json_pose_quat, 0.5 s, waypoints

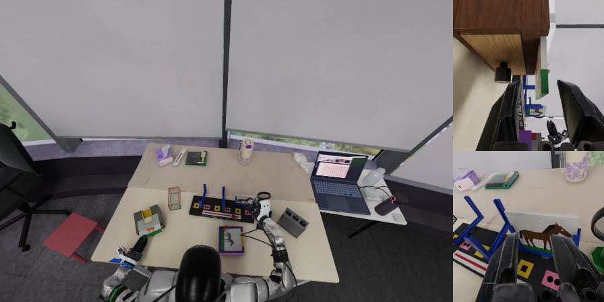R 379 -180 158, 82 49 -30, 42 -87 -27, 29. L 188 333 67, 97 -24 -1, 1 0 100, 35. Camera -56 -62 1019, 67 3 -74, 8 -100 3
{"right": {"position": [0.379, -0.180, 0.158], "rotation": [0.236, -0.799, -0.102, -0.544], "gripper": 0.029}, "left": {"position": [0.188, 0.333, 0.067], "rotation": [0.553, 0.559, 0.439, 0.434], "gripper": 0.035}}

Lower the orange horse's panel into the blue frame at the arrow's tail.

{"right": {"position": [0.347, -0.098, 0.171], "rotation": [0.532, -0.713, -0.086, -0.449], "gripper": 0.030}, "left": {"position": [0.200, 0.327, 0.069], "rotation": [0.557, 0.558, 0.434, 0.435], "gripper": 0.000}}
